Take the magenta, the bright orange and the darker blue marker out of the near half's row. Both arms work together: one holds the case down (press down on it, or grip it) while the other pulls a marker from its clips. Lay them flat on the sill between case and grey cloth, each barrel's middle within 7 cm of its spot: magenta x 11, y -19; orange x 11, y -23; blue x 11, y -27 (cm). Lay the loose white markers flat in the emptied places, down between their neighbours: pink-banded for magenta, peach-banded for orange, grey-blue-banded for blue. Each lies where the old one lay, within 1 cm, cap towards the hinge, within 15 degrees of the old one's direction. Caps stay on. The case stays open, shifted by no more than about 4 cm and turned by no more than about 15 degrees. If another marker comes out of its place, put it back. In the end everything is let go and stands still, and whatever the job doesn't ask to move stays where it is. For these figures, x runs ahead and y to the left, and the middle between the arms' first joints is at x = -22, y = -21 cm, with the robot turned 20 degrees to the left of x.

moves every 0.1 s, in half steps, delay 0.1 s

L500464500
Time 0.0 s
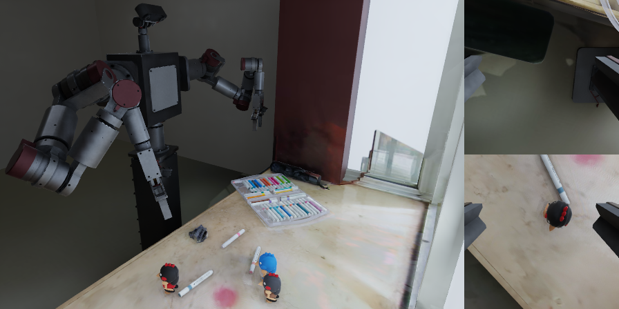C520 R455618447526596493534484407082e401576420 L535618669499600498466497406083e521569715

L497434503
L496434482e541438485
L494444460e542434481
L494446460
L493448458
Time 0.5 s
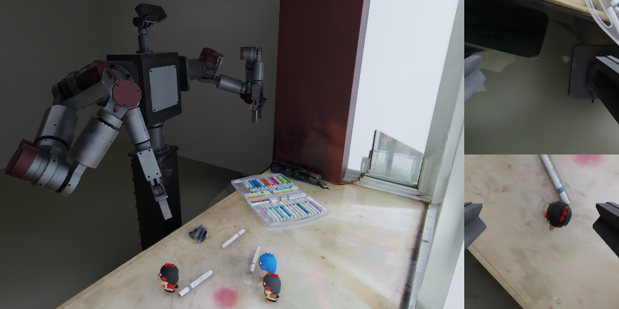C520 R455618447526596493534484407082e401576420 L533602663498600497467497406083e529558710

L495472474
L497494492e506480504
Le500486513
L499502504
hold
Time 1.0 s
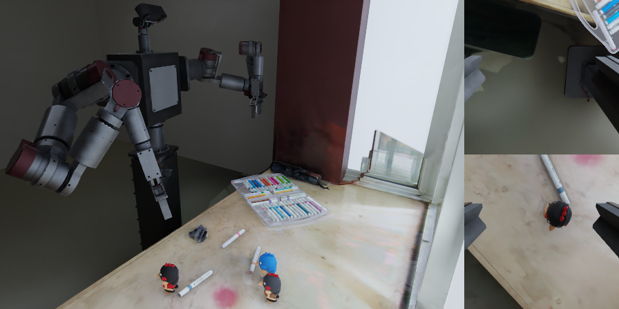C520 R455618447526596493534484407082e401576420 L532598660499600497466497406083e533553706

L498504501
L498504501
L496504501
L497504503
L499504503
L498504501
L496504501
L497504503
L499504503
L499504503
L496504501
L496504501
L499504503
L499504503
L496504501
L496504501
L499504503
L499504503
L496506501
L496506501
L499506498e499502498
L498508484499504504500e502504493
L498512465494508508500e501508485
L499518449491510512500e503512478
L500524434491512512500e503514471
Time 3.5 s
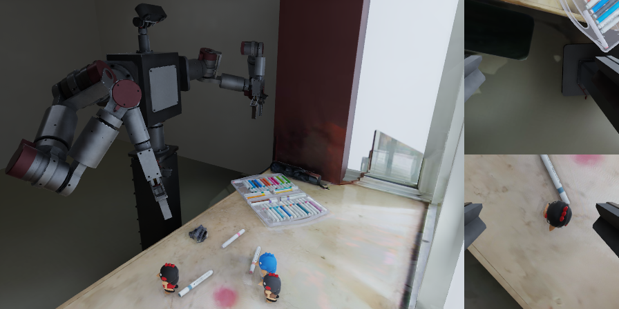C520 R455618447526596493534484407082e401576420 L533599653495600493461491408083e533554703

L504530422489514512500e504514464
L509536412488516513500e503518461
L513544406487516511500e501520455
L518552402487518507500e500522451
L523560403488518502500e499522449
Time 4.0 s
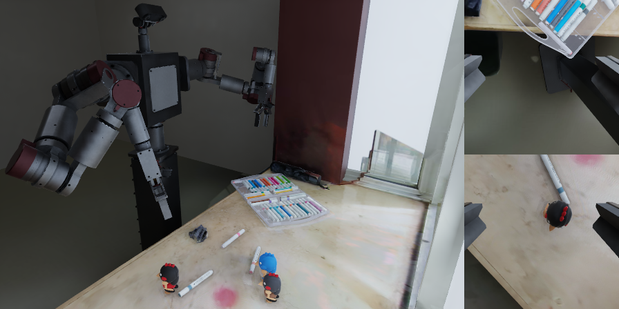C520 R455618447526596493534484407082e401576420 L537606631485597483449477417083e534557694

L528568405489518500500e496522448
L534578411490520497500e493524445
L538584421494522494500e491524444
L539590431496522489500e487522445
L542592438497524486500e486522448
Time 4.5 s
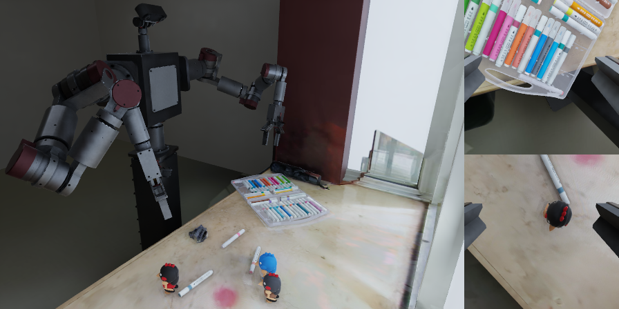C520 R455618447526596493534484407082e401576420 L548624607486596476431473432083e533562680

L540592452501526485500e484522448
L539586461502524482500e483520451
L538582470504524482500e480520456
L533576480506526481500e481518458
L529566486507524483500e481516464
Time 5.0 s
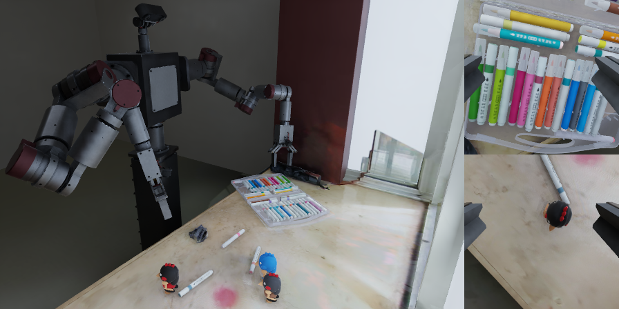C520 R455618447526596493534484407082e401576420 L561645595497597478413487452083e529566667

L524556491507520485500e483512470
L518544496506516487500e485510476
L510534499506512492500e490508482
L503524501505508496500e492506488
L497514503e496504495
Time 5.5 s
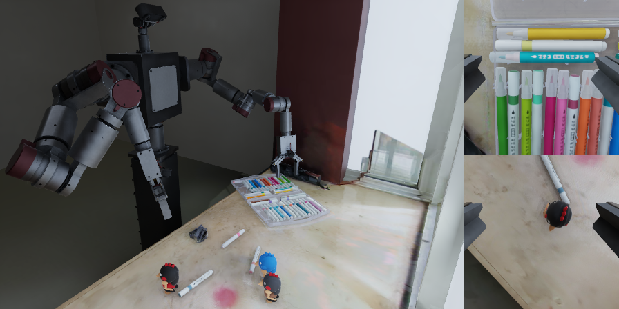C520 R455618447526596493534484407082e401576420 L567655592506598482406500466083e526568661

L495508504
L495506504
L495508504
L495508504
L495508504
L495508504
L496508506
L493508505
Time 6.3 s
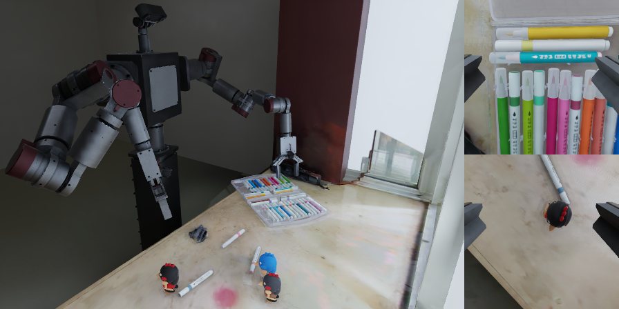C520 R455618447526596493534484407082e401576420 L567656592506598482405500467083e526568660

L493508505
L495508504
L496508506
L496508506
L496508506
L495508504
L495508504
L493508505
L494508506
L496508506
L495508504
L495508504
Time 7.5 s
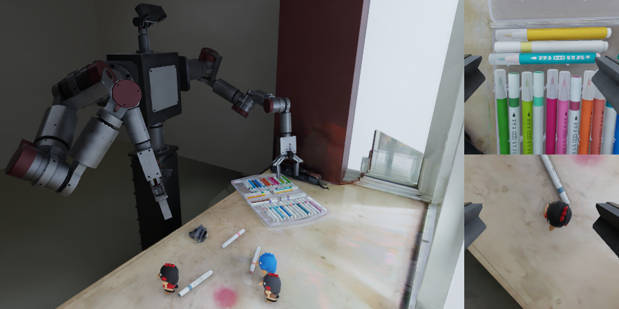C520 R455618447526596493534484407082e401576420 L567656592506598482405500467083e526568660

L495508504
L496508506
L494508506
L493508505
L495508504
L495508504
L496508506
R506502504502500499500e503502501 L496508506
R526506520509502497500e507510508 L495508504
R552510539516506492500e517520517 L495508504
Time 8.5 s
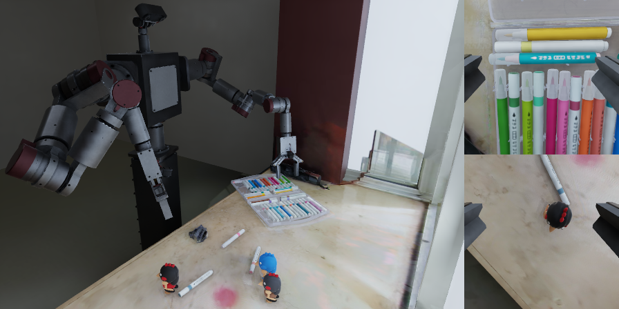C520 R457619448526596495533486407082e402577421 L567656592507598482405500467083e526568660

R573516557524508489500e525530527 L496508506
R596518572530510489500e532538535 L496508506
R613522585534514488500e541542545 L493508505
R628526592535514485500e544546557 L493508505
R635534599534514488500e549546565 L496508506
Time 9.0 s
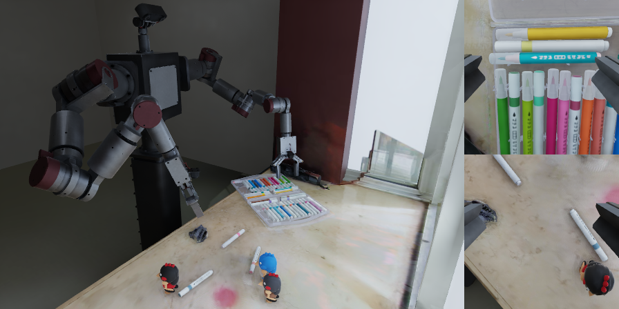C520 R484624467538591517522509403082e409586432 L567656592507598482405500467083e526568660

R640542607530516489500e554542574 L495508504
R640552614526516491500e555540584 L495508504
R634560620523512492500e554534591 L495506504
R623568630516508492500e554528598 L495506504
R611570639509506490500e551522601 L496508506
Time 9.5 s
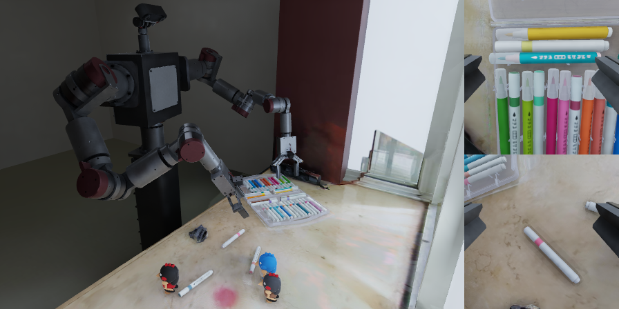C520 R517638492548583530511528405082e421595450 L567656592507598482405500467083e526568660

R597570648503502490500e548514604 L496508506
R580566652496496489500e544506605 L495508504
R563558654493490486500e535500604 L493508505
R549546655490486482500e529494600 L493508505
R536534655487484481500e523488596 L496508506
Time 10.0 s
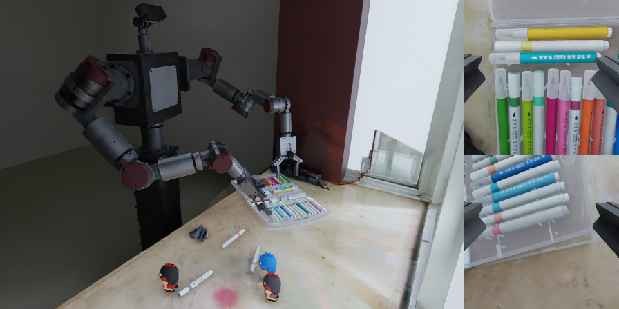C520 R540658533557577529518523404082e432597479 L567656592507598482405500468083e526568660

R524518646486480478500e518486587 L495508504
R515508637486480478500e511484579 L495508504
R508502623486480479500e508482569 L495508504
R502494607489480481500e506484557 L496508506
R497490588491482482500e501488544 L493508505
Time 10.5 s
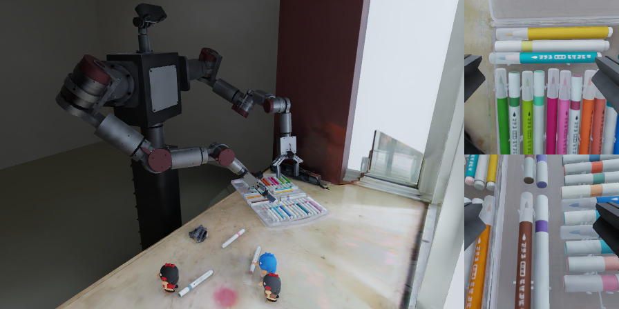C520 R544661563565570529535507407082e436594497 L567656592506598482406500467083e526568660

R497490565493486487500e499490532 L495508504
R498496537495494493500e501492521 L496508506
R499496515e500498506 L496508506
R499498504 L496508506
L495508504
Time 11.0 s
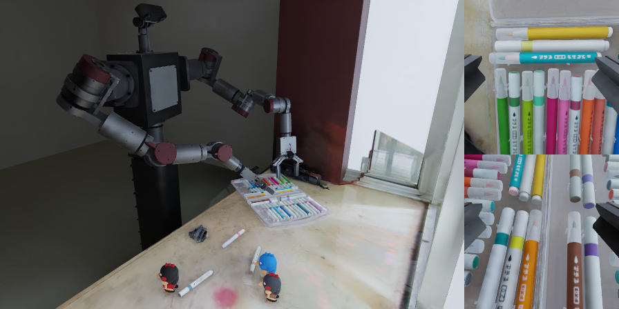C520 R544660574568566531542499409082e436592503 L567656592506598482406500467083e526568660

L493508505
L496508506
L496508506
L495506504
L495508504
L495508504
L493508505
L494508506
L496508506
L495508504
L495508504
L496508506
L496508506
L495508504
L495508504
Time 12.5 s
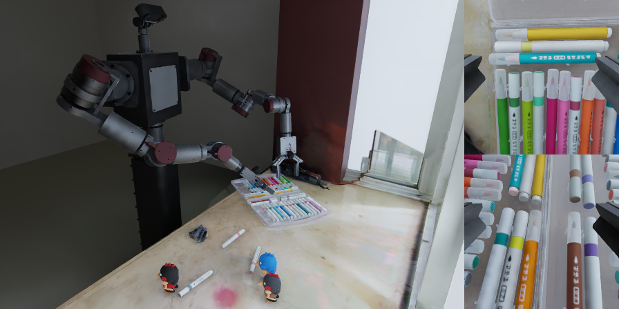C520 R544660574568566531542499409082e436592503 L567656592507598482405500467083e526568660

L497504503
L497504503
L497504503
L497504503
L496506501
L496506501
L497504503
L497504503
R501500497500498500460 L497506503500500500460
R501502497502498499460 L496508501500500500460
R501504497503500501460 L497510503501500502460
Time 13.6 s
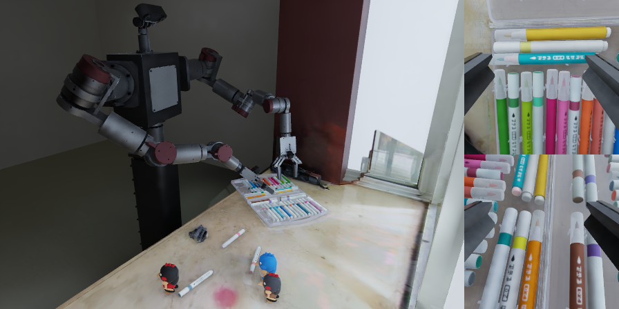C520 R544659575568565533543500410052e436592503 L567656592507598482405501468052e526569660

R501504496501500502460 L496510501501500502460
R501504497500500500462 L494510502500500500463
R501504497500500500476 L494508502502500499478
R499504498500500500495 L494510502
R497502499 L496508501
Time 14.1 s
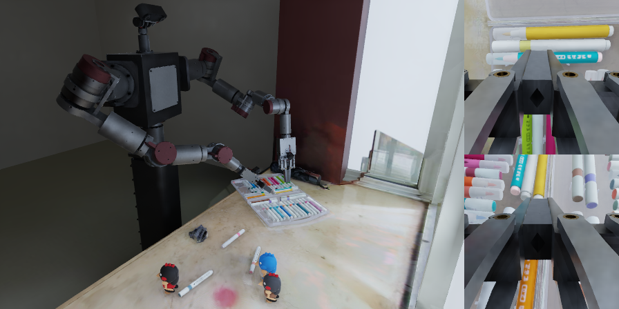C520 R544660575568565533543501410000e436592502 L567658592507598482405501468000e525569660

R497504499e507500489 L496508501
R497504497e509500488 L496510501
R499502496 L496510501
R499502498 L496508501
R497504499 L497508503
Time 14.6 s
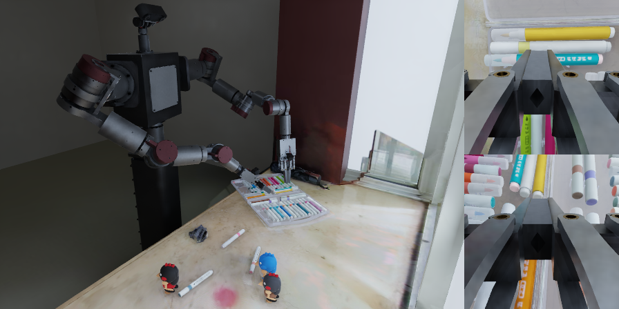C520 R543661574568565533543500410000e437592501 L567658592507598482405501467000e525569660

R497504499 L494510502
R497504499 L494510502
R497504499 L496510501
R497506499 L497510503
R497504497 L494508502
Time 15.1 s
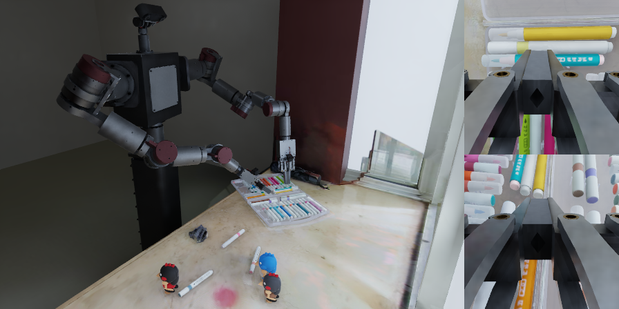C520 R543662574568565533544500410000e436593501 L567660592507598482406501467000e525570659

R497504497 L494508502
R497506497 L497508503
R497504499 L496510501
R497504499e507498491 L496510501
R497504499e507498491 L494510502
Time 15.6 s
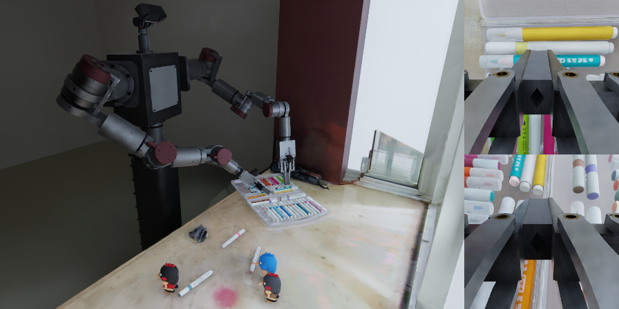C520 R542663574568565533543500410000e436593500 L567661591507598482406501467000e524570659

R499502498 L494508502
R497504499 L494508502
R497504499 L496510501
R497502499 L497510503
R497504497 L494510502
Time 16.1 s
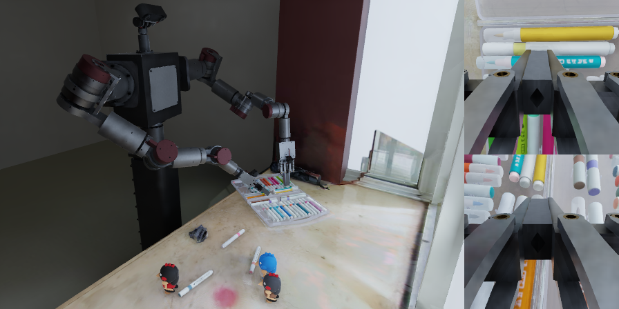C520 R542663574568565533543500410000e436593499 L566662591507598482406501467000e524570659

R497506497 L494510502
R497506499 L496508501
R500500500 L500500500
hold
hold
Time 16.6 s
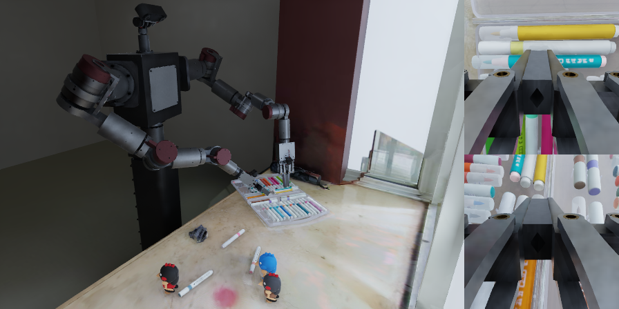C520 R542663574568565533544500410000e436593499 L566663591506598483406500467000e524570658

L496506501
R497504499 L497506503
R497504499 L499504503
R497504499
R497504499
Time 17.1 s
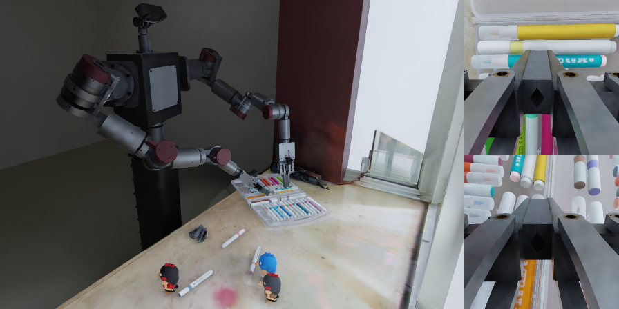C520 R542664574569565533544500410000e436593499 L566663591506598483406500467000e524570658

R497504499
R499506496
R498506494
R498506494
R498506494
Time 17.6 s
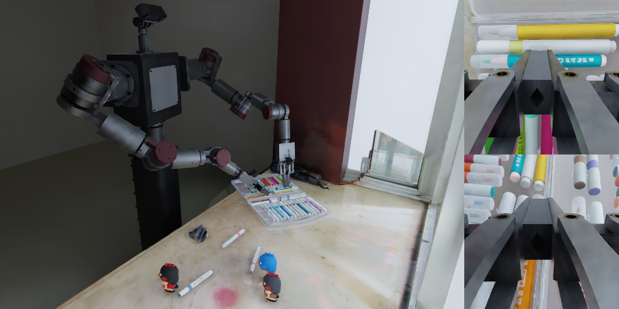C520 R542664574569564534544500410000e436594499 L566663591506598483406500467000e524570658

R498506494
R497508492
R497508492e506500487
R497508492e509498488
R500504494
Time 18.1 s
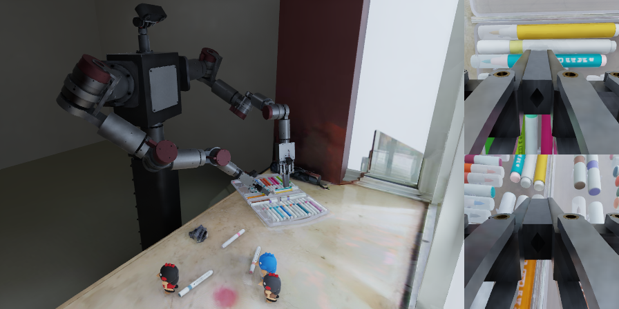C520 R542664574569564534544501410000e436594498 L566663591506598483406500467000e524570658

R498506494
R498506494
R498506494
R498506494
R498506494
R498506494
R498506494
R498506494
R498506494
R498508494
R498508494
R499506496 L500504500
R496506495 L500506500
R496504495 L500504500
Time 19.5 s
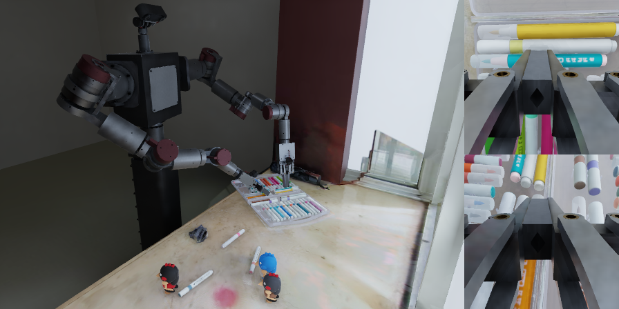C520 R542664573569564534544501410000e437593497 L566664591506598483406500467000e523570658

R498506494 L499504498
R499508496 L499504498
R499506496 L498504501
R496506495 L500504500
R496506495 L500506500
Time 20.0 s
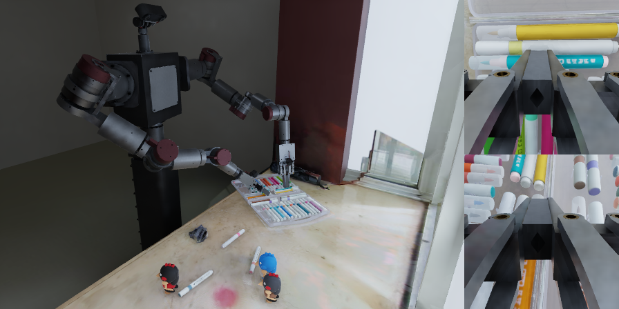C520 R542664573569564534544500410000e437593497 L566665591507598483406501467000e523571657

R497506497 L500506500
R499506496 L500504500
R499506496 L500504500
R497506497 L497506499
R496506495 L497506499
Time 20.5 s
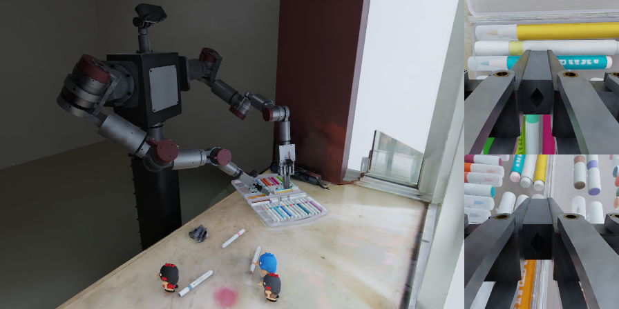C520 R542664573569564534544500410000e437593497 L567665591507598483406501467000e523571657

R496506495 L500500500
R496508495 L500500500
R497506497 L498500501
R499506496 L498498501
R497506497 L499498503
R497506497 L501496502
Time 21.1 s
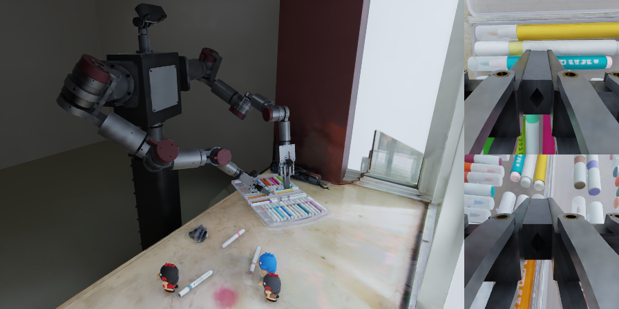C520 R542664573569564534544500410000e437593497 L567665591507598483405501468000e523571657

R496506495
R497506497
R496508495
R497506497
R498506494 L499502504
R498506494 L495504510
R498506494 L496504512
